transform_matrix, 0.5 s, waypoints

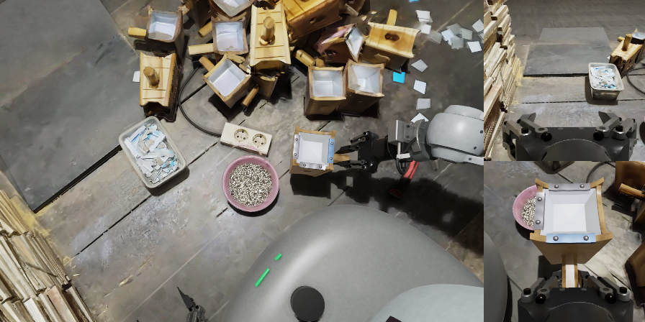R 231 -301 148, 41 29 -86, 59 -81 0, 24. L 305 203 252, 81 -12 -58, -15 -99 1, 97. Camera 262 9 1012, 15 -17 -97, -74 -68 0
right matrix: 0.699 0.587 0.409 0.231 0.509 -0.810 0.291 -0.301 0.502 0.005 -0.865 0.148; gripper: 0.024
left matrix: 0.572 -0.147 0.807 0.305 -0.080 -0.989 -0.124 0.203 0.816 0.006 -0.578 0.252; gripper: 0.097

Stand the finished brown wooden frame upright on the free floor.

right matrix: 0.805 0.366 0.467 0.194 0.318 -0.931 0.182 -0.342 0.501 0.002 -0.865 0.115; gripper: 0.000
left matrix: 0.571 -0.148 0.807 0.305 -0.081 -0.989 -0.124 0.203 0.817 0.006 -0.577 0.252
